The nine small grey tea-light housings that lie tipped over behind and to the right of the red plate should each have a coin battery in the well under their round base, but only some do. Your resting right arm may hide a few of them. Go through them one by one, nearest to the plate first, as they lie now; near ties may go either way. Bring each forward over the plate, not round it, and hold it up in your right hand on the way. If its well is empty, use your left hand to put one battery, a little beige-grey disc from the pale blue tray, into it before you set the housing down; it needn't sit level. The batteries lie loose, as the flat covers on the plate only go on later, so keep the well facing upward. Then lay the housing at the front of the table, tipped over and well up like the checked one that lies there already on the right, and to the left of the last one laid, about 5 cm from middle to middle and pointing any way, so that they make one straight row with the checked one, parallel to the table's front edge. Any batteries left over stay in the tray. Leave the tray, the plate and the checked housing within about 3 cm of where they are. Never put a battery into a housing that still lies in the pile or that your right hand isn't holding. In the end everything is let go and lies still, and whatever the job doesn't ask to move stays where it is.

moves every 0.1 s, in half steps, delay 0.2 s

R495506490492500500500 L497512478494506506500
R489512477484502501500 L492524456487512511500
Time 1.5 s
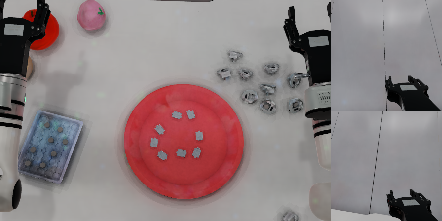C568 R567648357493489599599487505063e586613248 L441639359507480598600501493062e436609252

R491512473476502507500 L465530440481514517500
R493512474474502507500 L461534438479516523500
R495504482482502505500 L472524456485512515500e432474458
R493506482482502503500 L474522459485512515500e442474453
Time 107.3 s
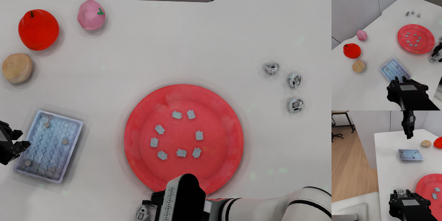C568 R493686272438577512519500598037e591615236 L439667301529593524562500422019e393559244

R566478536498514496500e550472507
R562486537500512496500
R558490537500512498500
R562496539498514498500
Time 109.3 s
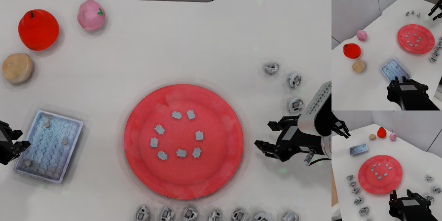C568 R549676307453582532562504579041e618595237 L439667301529593524562500422019e393559244

R550500533496520496500
R543502528496518496500
R541502528498520498500
R537504524498520498500
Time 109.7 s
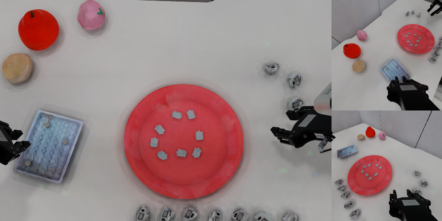C568 R559676314460584537572504569041e618594238 L439667301529593524562500422019e393559244

R533506524496520496500
R527508520496518496500
R521508519498518498500
R519512517498520498500
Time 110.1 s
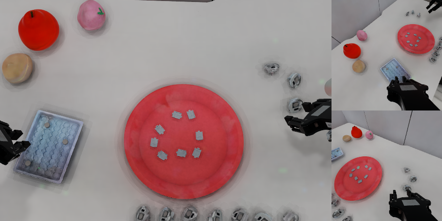C568 R566677319468586540581503558041e618595239 L439667301529593524562500422019e393559244

R517512517496520498500
R511512513496518498500e491506512
R511512513498518498500
R506516508498518498500
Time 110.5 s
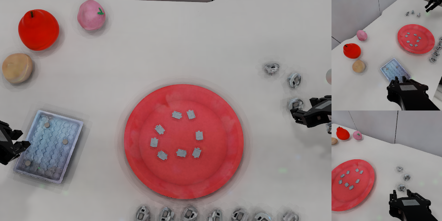C568 R570679322475587543589503546041e616597240 L439667301529593524562500422019e393559244

R504516506496518498500
R498510504496510500500
R500508504498510500500
R502512504498514498500
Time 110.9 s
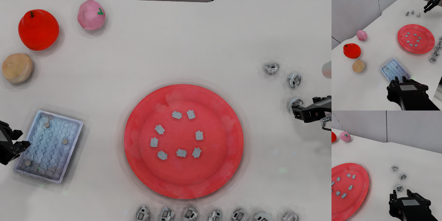C568 R571681324481588544593502536041e613599242 L439667301529593524562500422019e393559244

R498514502498510498500
R496514504
R500510502
R500506500
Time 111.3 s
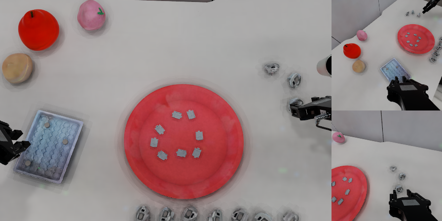C568 R571683325485588544596501530041e611601242 L439667301529593524562500422019e393559244

hold
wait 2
R498508502
R498514506
R496518508
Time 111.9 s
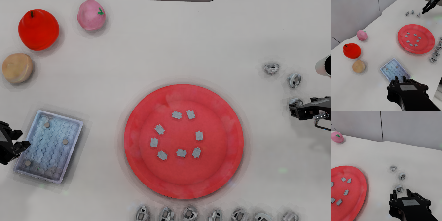C568 R571684325485589544596501529041e610602243 L439667301529593524562500422019e393559244

R496520508
R496518508
R498516506
R498510504
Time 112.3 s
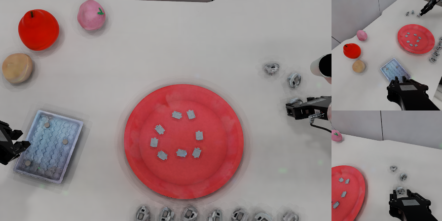C568 R570688327485589544596501529041e608603244 L439667301529593524562500422019e393559244

R498510504
R498510506
R496512504
R496512504
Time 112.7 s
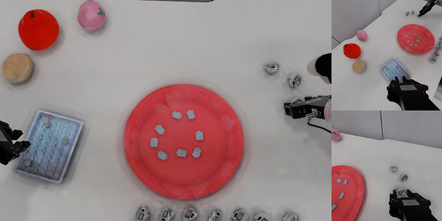C568 R570690328485589544596501529041e606603245 L439667301529593524562500422019e393559244

R498508502500500500477
R498504500500500500477
R498502500500500500485
R500500498498500502488
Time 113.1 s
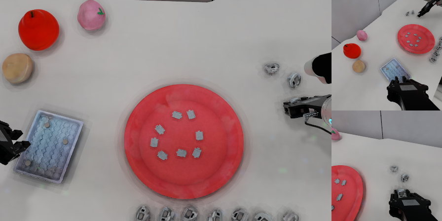C568 R569691329485588544596501530031e606604246 L439667301529593524562500422019e393559244

R500500498498502502488
R504502500500502500488
hold
hold
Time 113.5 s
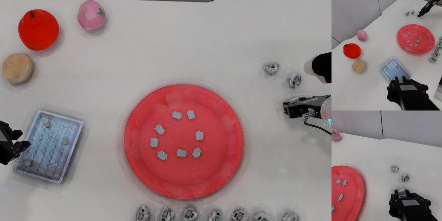C568 R569691329485589544596501529031e606604246 L439667301529593524562500422019e393559244

hold
R494478496
R490454495
R474436499500498498490
R462434494498496496490
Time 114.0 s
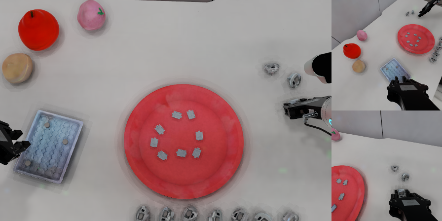C568 R568688327485589543596502529031e606603247 L439667301529593524562500422019e393559244

R444438491496492498490
R441444489494492496490
R437452489492494496490
R433458486494494496490
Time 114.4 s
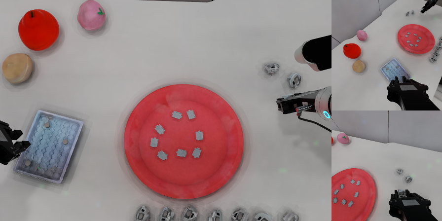C568 R560677325486591539595501531031e605601251 L439667301529593524562500422019e393559244

R454474491496494498490
R452476491496494498490
R447470487494496498490
R452476491496494500490
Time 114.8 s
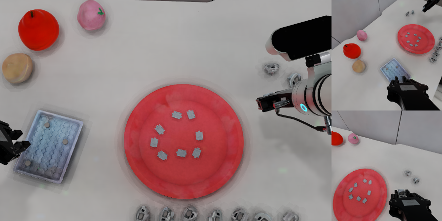C568 R550671322488593534594500533031e600599259 L439667301529593524562500422019e393559244

R453476489496494498490
R447472485494496496490
R452478491496496500490
R460480494496496498490e472480529
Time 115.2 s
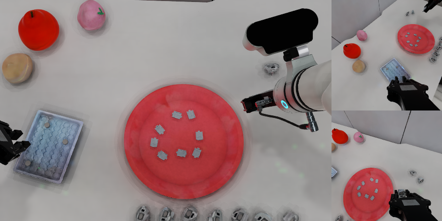C568 R539666319489595530593500536031e593597265 L439667301529593524562500422019e393559244

R459476490494496496490e462474536
R447472487494492496490
R453476487492494496490
R455476489492494496490
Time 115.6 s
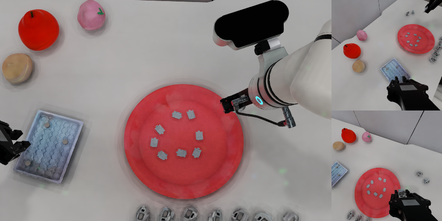C568 R531661316490596525592499539031e585593272 L439667301529593524562500422019e393559244

R458478492492496498490
R462482492492496498490
R466482492492494496490
R468484492492494496490
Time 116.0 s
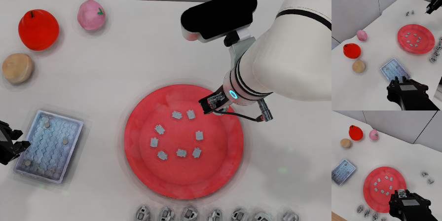C568 R523657314491598519591500542031e576588277 L439667301529593524562500422019e393559244

R470484494492496496490
R476486495492496496490
R476488495492494496490
R478490495492494496490
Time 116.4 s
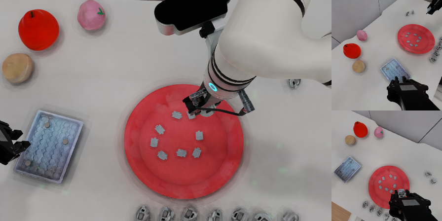C568 R517655312494599512589500546031e568584279 L439667301529593524562500422019e393559244

R478490495492496498490
R482490497492496498490
R486490497492496496490
R490494497494498498490
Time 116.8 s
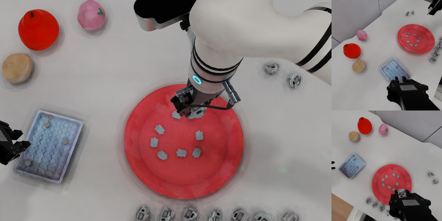C568 R514653311496600506587500550031e562580281 L439667301529593524562500422019e393559244

R490494497494496498490
R488494497492496496490
R486492497494496498490
R486494499496498498490e478474503
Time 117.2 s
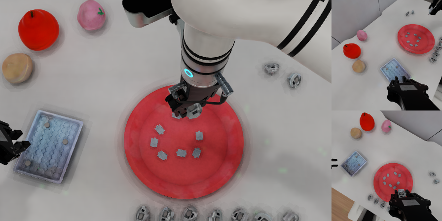C568 R512652310499600501585501552031e557576281 L439667301529593524562500422019e393559244

R492496502e488480503
R500496508
R502498504
hold
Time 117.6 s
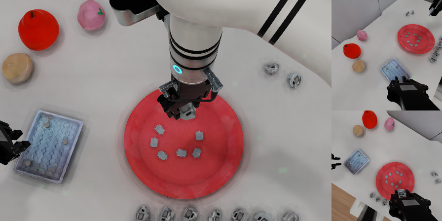C568 R510651310500600498585501553031e554574281 L439667301529593524562500422019e393559244

hold
R487510487502496502490
R474524469506490506490
R464534454507484510490
R461536448507482510490
R459536448507482510490
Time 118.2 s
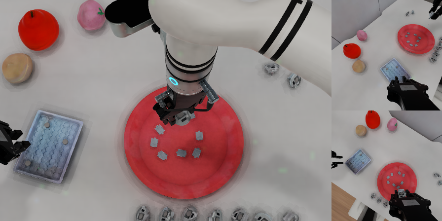C568 R507654307497600501583501556031e555577281 L439667301529593524562500422019e393559244

R457538448507482512490e519528491
R459538448507482512490e518522493
R463536450507482512490
R461534450509482513490
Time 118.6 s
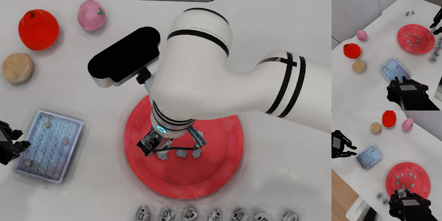C568 R498662295488599507574504567031e559585278 L439667301529593524562500422019e393559244

R457534444507482512490
R459534446507482510490e502514492
R463532452507482510490e502506496
R468530460509482511490
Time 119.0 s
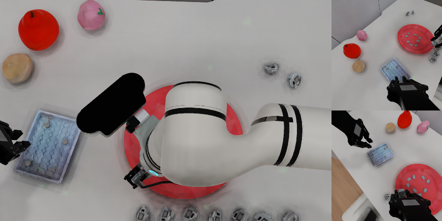C568 R490670286479597511566505575031e561591275 L439667301529593524562500422019e393559244

R472528464507484512490
R474528461507482512490
R476526467507482512490e508504498
R478526469505482512490e508500502
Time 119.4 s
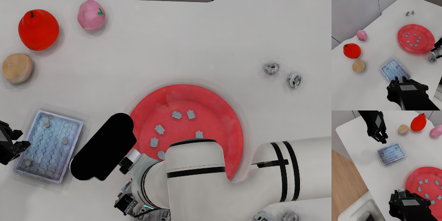C568 R485675280470594515556504583031e562593274 L439667301529593524562500422019e393559244

R483524481509482511490
R487524483509484511490
R487524479507484510490
R491522483505486510490
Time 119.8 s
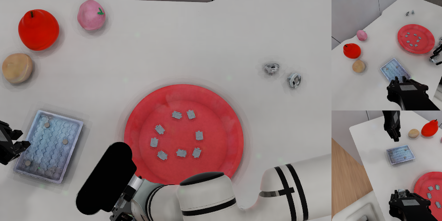C568 R481681275461591517545503589031e565595273 L439667301529593524562500422019e393559244

R493522488506488508490
R496522494504494504490
R498522496
R496518496
